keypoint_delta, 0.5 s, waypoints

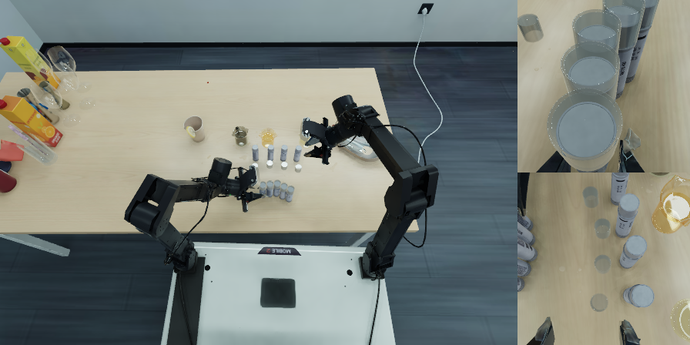R 158 801 510, -61 79 6, 13 2 99, 43. L -3 913 405, 86 50 10, 13 -3 -99, 31. Camera 957, -1 88 47, 100 1 0

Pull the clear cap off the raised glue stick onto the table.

R418492511511505483502506492 L500497502496502536504499473
